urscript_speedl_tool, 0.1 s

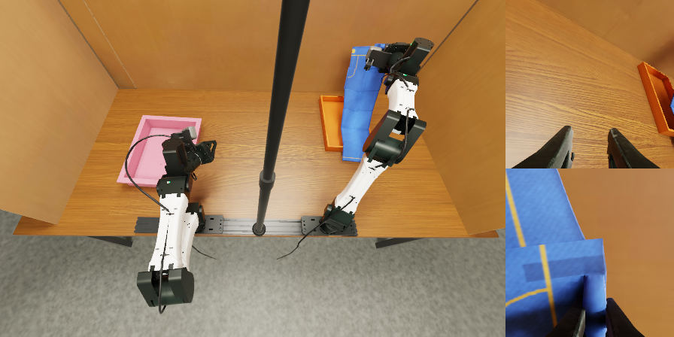R 520 493 776, 5 12 99, 1 -99 12, 12. L -141 638 427, 42 37 83, 79 -59 -14, 25. Camera 854, 1 89 46, 100 -2 0

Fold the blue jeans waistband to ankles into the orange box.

speedl(in_tool([0.004, -0.072, 0.100, 0.04, 0.01, 0.01]), a=5) # right
rq_move(255) # right
speedl(in_tool([0.000, 0.000, 0.000, 0.00, 0.00, 0.00]), a=5) # left
rq_move(185) # left
